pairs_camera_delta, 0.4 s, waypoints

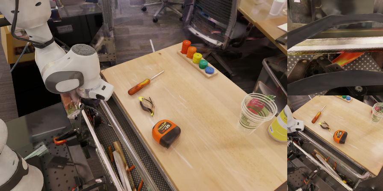R -211 100 863, -9 71 70, -47 -65 60, 73. Camera 595, 0 -67 -74

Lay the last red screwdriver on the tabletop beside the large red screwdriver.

position x=-1 y=-1 z=-2 rotation rx=-1.7 ry=-1.9 rz=-0.1 grip=+1
